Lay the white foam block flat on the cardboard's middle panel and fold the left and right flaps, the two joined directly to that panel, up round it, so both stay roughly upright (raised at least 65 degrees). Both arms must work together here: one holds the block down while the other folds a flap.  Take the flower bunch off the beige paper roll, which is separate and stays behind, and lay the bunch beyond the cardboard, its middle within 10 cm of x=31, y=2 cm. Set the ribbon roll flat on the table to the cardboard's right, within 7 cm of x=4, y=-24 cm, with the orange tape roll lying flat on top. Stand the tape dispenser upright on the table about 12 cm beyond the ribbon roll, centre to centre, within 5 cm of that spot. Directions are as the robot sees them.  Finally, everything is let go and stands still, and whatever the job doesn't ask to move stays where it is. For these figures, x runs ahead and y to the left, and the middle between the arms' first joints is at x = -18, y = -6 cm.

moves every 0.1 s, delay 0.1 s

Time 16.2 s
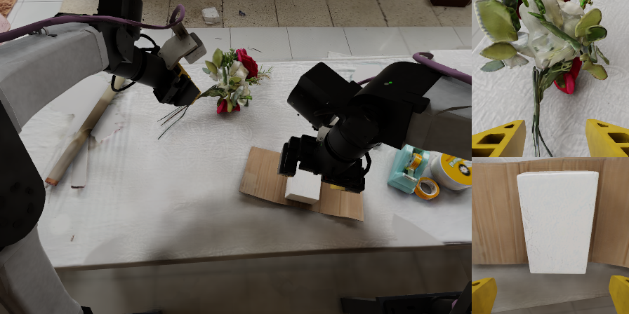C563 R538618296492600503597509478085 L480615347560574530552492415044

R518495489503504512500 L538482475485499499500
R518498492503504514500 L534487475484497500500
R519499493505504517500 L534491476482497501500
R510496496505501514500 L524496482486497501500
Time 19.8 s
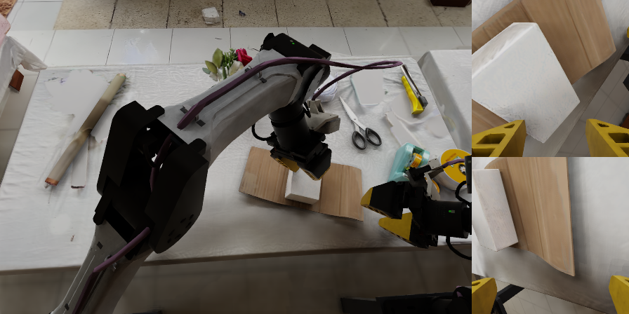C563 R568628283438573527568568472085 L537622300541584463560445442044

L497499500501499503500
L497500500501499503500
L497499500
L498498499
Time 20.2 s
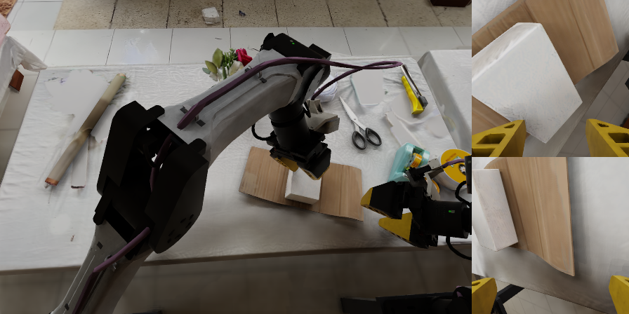C563 R568628283438573527568568472085 L536623300540584464562446442044

L499498499
L500497499
L500497499
L501497500
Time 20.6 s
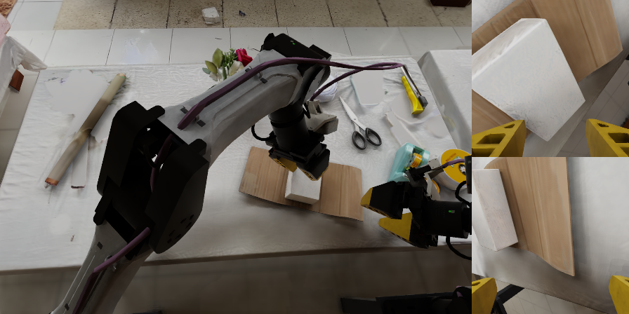C563 R568628283438573527568568472085 L536623300538585464563448442044

L501497500
L501497500
R501501500499501500460 L501502501501500499460
R501501500499501500460 L501507501501500499460
R500507500499500500472 L501511501501500499477
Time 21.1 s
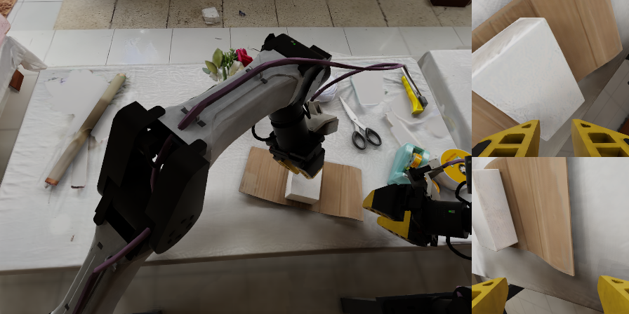C563 R569628283438573527568568472057 L536623300538585464563448442012

R498513500499500500492 L500514501
R497518501 L501514502
R497518504 L502513502
R498511506 L502508503
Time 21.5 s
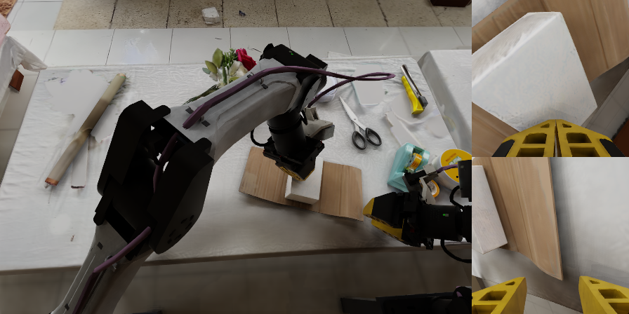C563 R569633282438574525567567469039 L535628299537585463563448443000

R498504507 L502505503
R492499509503500500500 L502503503
R486499510 L502503502
R482499510 L502503502
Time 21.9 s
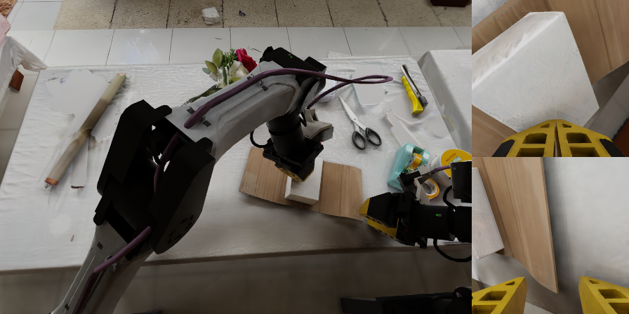C563 R567634283437573526568568471039 L535628299537585463563448443000

R483500512 L502503502
R489500511500503500500 L502503502
R495499510501504500500 L502503502
R497490509502503500500 L501503502
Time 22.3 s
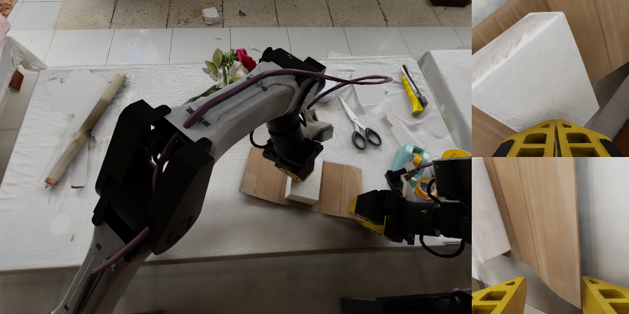C563 R562635284437574525568568471039 L535629299538585464563448443000

R496482506502502501500 L502502502
R493474506503501503500 L501502502
R491469507503501504500 L501502502
R487468507503500506500 L501502501
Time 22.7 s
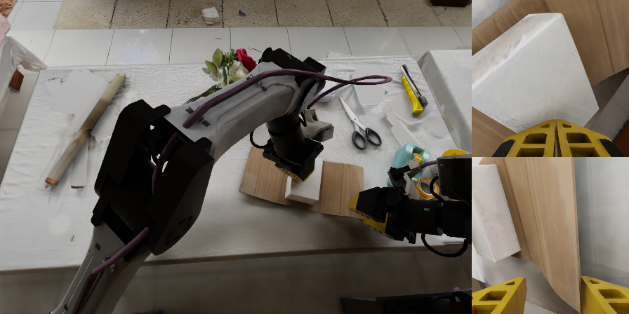C563 R562631285437573528567569471039 L535629299538585464562447442000

R484469505502500507500 L500503501
R479470505502500509500 L500502501
R474470506503500511500 L499503501
R470472509504500513500 L499502501
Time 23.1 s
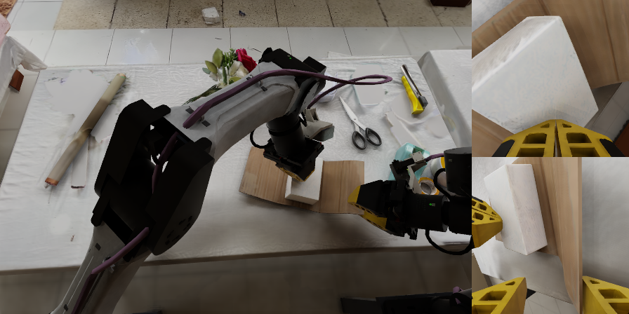C563 R558625286434569529563572473039 L536629299539585464562447442000

R467472513506500514500 L499502500
R466475515507501514500 L499502500
R466479515507501514500 L499502500
R477485512505502511500 L499502500
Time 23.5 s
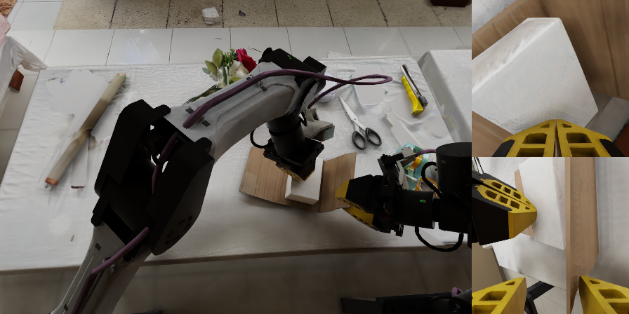C563 R549620287426561530556580476039 L536629300539585464562447442000

R487489511505502507500 L499502500
R493489510504502505500 L499502500
R495491508504501503500 L499502500
R505488503503501502500 L499496500
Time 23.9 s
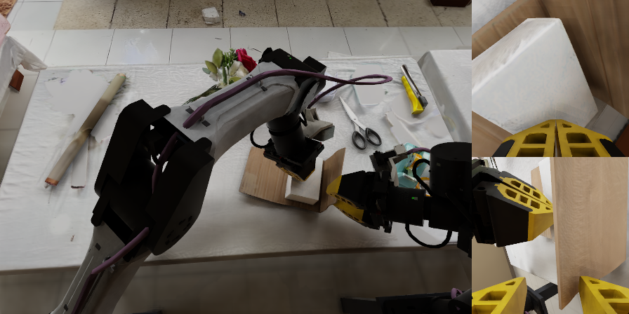C563 R546618288423555532550583477039 L536629300539585464562447442000

R513484499503501501500 L499491500
R513484497 L499490499
R517483493 L500485500
R519483490500496500500 L499480498
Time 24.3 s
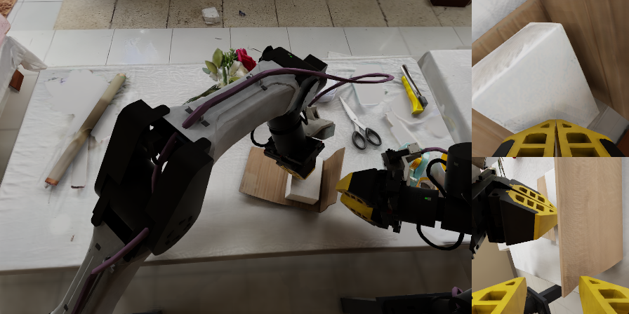C563 R549615288424554536548584477039 L536628300539586466562448441000

R515484492500496500500 L499478496
R505488492501495500500 L498479494496500500500
R498493492501494500500 L497482492495500501500
R497495494501495500500 L497481492495500501500
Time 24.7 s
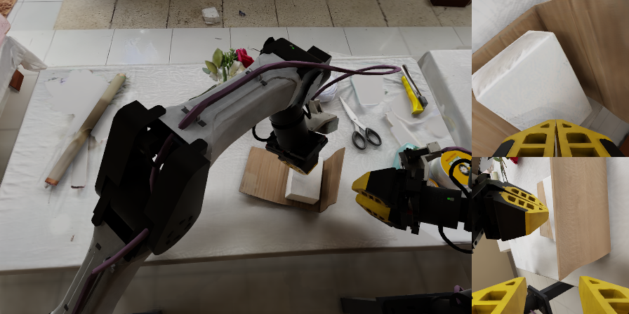C563 R554612287424554536549584476039 L537624302539586468562449440000

R497493497502496501500 L497485492495500501500
R497492499502497501500 L496490491495500501500
R497492500502498501500 L496493491495500501500
R498493501 L497494492495500501500
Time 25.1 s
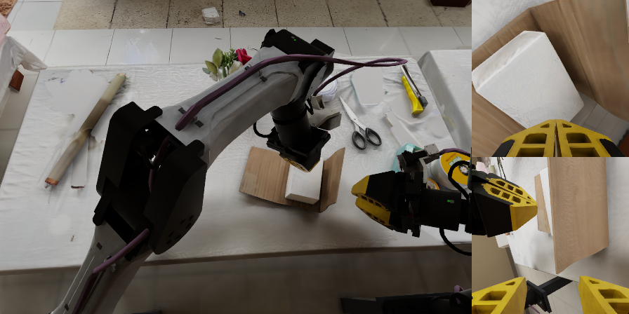C563 R554612286423554534549584476039 L537622302539586468562449440000

R499496501 L497494492495500501500
L497494492496500500500
L498494493496500500500
L499494495
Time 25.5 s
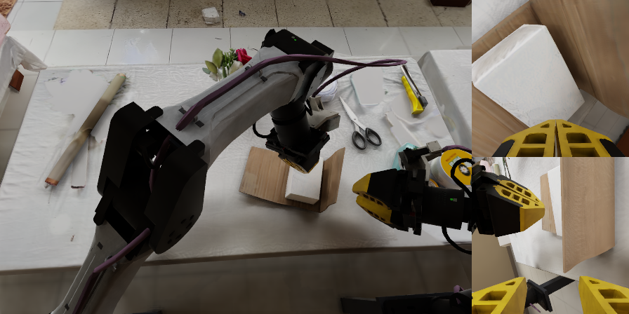C563 R554611286422553534549585478039 L536622301538586466563449441000

L500494496
L502495498
L502496499
L502498500
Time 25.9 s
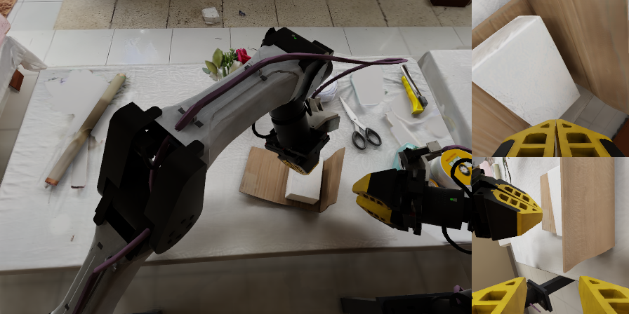C563 R554611286422553534549585478039 L535621300538585464563448442000

L501498501
L501499501
hold
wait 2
R502499503498498495461 L489490503501499499539
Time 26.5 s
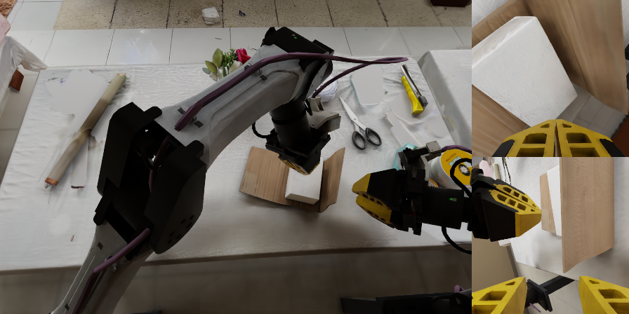C563 R554611286422554534549584478039 L536620300538585464563447442000

R503499505495497491461 L479479506501499499539
R506498509492495485484 L470477504500494498524
R509503508489494480500 L463472503501490496500
R511508505487493477500 L463476499501484494500
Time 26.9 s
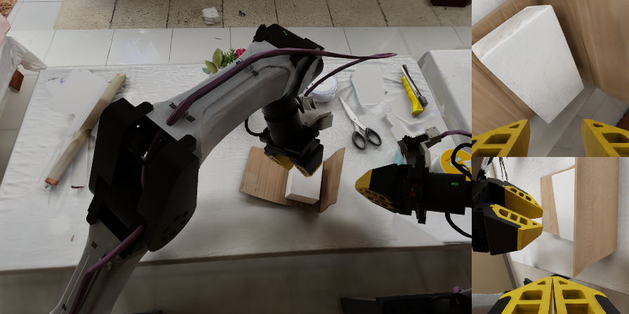C563 R553608290425560528556580476000 L530620300538584463565447446038

R512508502487492476500 L471481501502480491500
R512510501486492475500 L476489502502477490500
R511511501485492474500 L479494505502476490500
R503511503485493475500 L479496506503475490500
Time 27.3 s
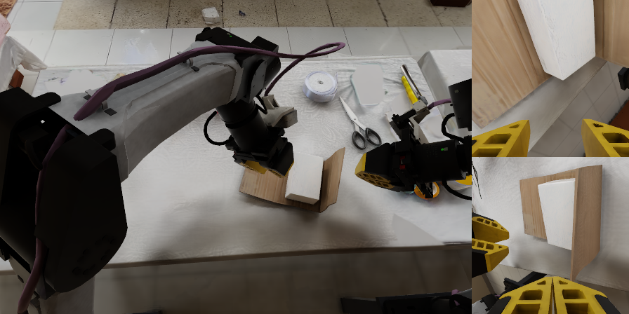C563 R554606296438577515572564474000 L518616297548582468572443461038

R497511505485493476500 L479494507503474490500
R489511509486494477500 L481493508504475490500
R484511513486496478500 L484492509504477490500
R486510511488498480500 L488493509504481491500
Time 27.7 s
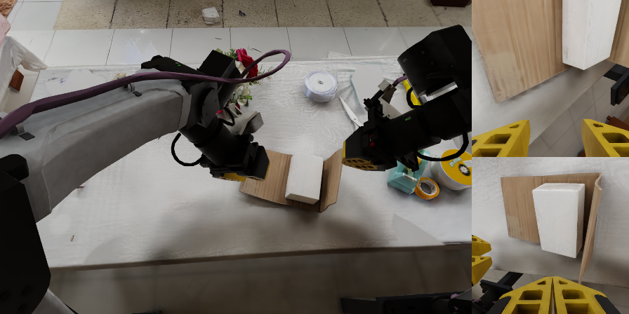C563 R548607301453588501586545477000 L509618295559579480576438481038

R485512512487499480500 L488501508503483492500
R486513511487499479500 L488508507503484493500
R494513505488501483500 L491506506503488495500
R503521497489502485500 L496510508504492496500
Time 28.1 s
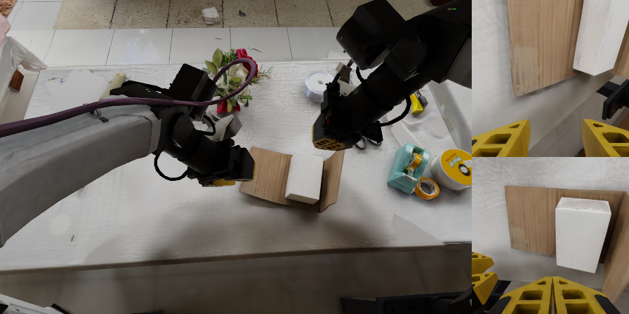C563 R537608310467594493593532480000 L504621295565576490576435495038

R513524490490503487500 L501511510505495496500
R512524493491503488500 L500516508505497497500
R508522495493502491500 L499516506504498498500
R508521495494502492500 L499512506503498498500
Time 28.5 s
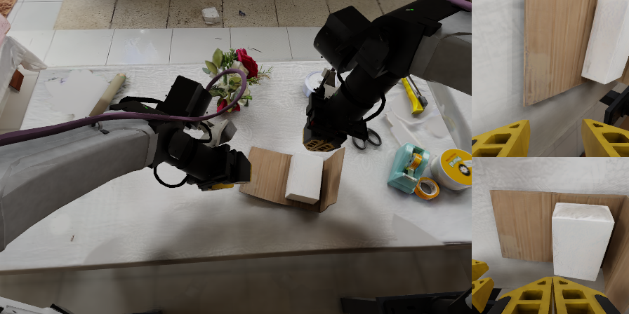C563 R537613310474596487595523479000 L504625296567574494574433496038

R508518495495502493500 L499508504
R508519495495502493500 L498505503
R508520494494502493500 L498504502
R508521493494503493500 L497505501
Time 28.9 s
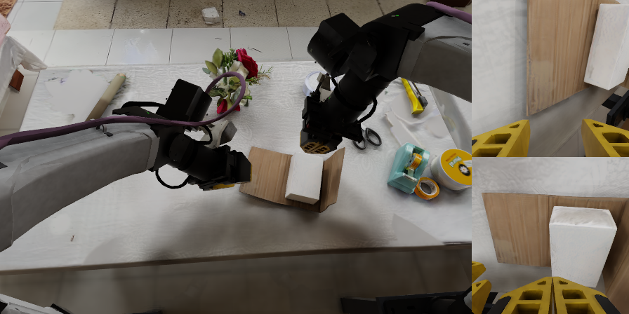C563 R536616310476596485595521479000 L505626297568574496573432495038

R509521493494503494500 L497505501
R509520493495502494500 L497504501
R510519492495502494500 L499502501
R510517492495502494500
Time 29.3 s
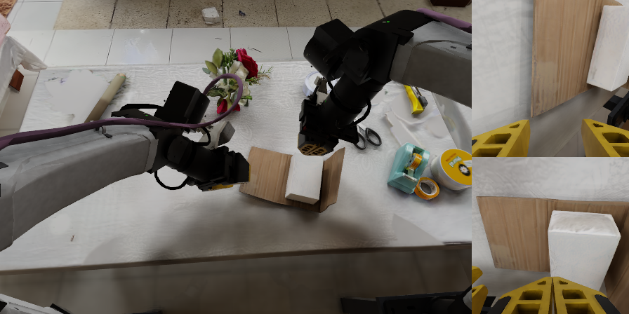C563 R536619311476596484596520478000 L504627297568573497573432496038

R510515492495502494500
R510513492495502494500
R510513492495502494500
R510513491495502493500
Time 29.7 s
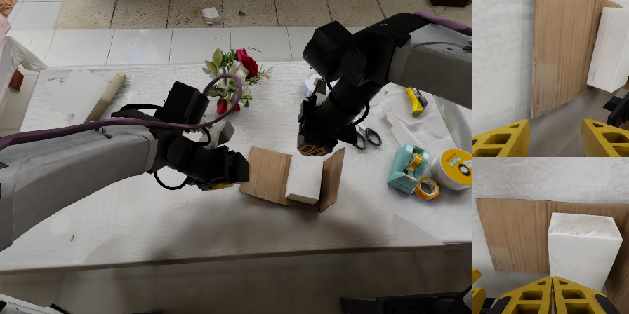C563 R536619311476596484596520478000 L504627297568573497573432496038

R509512492495502494500
R507507494496502496500
R504502495497501498500
R503499497
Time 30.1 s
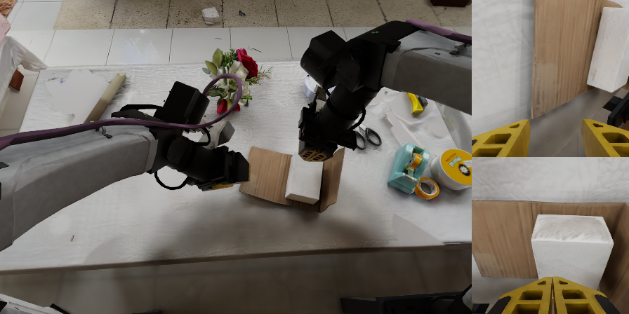C563 R538623309480596481596515476000 L504628297568573497573432496038

R502499498
hold
hold
hold
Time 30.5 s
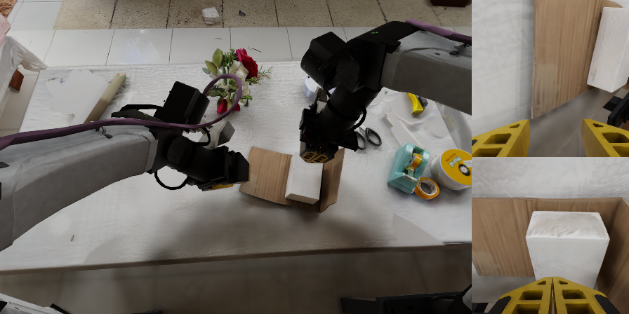C563 R539623308481596480596514476000 L504628297568573497573432496038

hold
R500504501 L501506500
R499509501 L502513500
R499513501 L503518500
R498515503 L504519501
R497517504 L504510504
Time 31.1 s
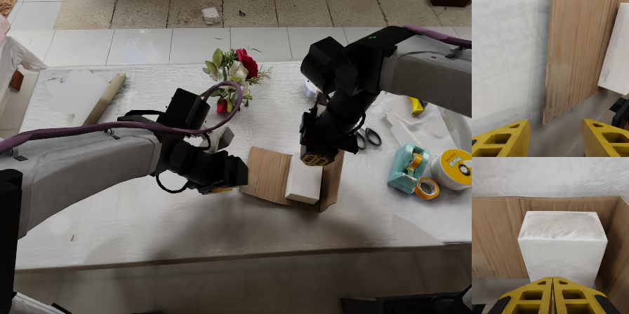C563 R539625307482596479596513476000 L503632296567574496574433498038

R497517505 L504502505
R497512506 L511497505503500499500
R497507506 L517497503
R497505506 L522497502
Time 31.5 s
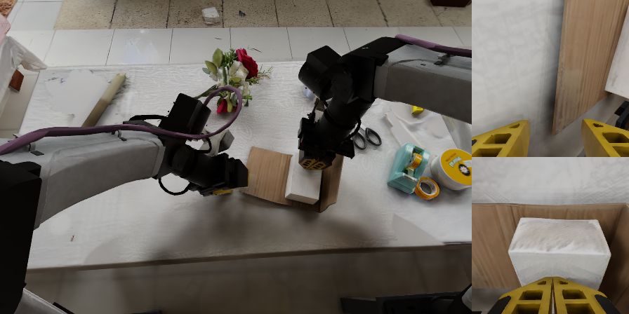C563 R539628307482596478596512476000 L504634297568573496573432498038

R497505505 L524497503
R497505505 L517496507503499500500
R497505505 L510496509504499500500
R498504504 L506488510504499500500
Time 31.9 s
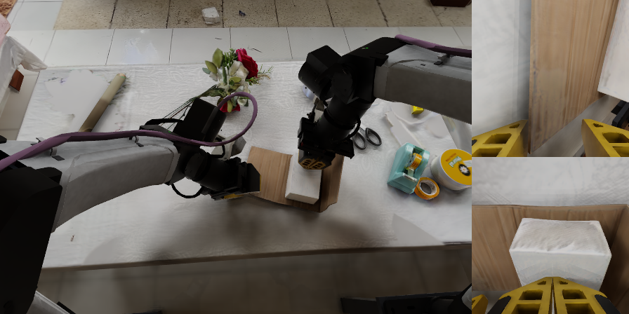C563 R539629307482596479596513476000 L510635295568573494573432498038

R498504503 L506480509504499499500
R499504502 L509472508504499498500
R499504502 L511467506504499496500
R499503502 L515461503504500494500
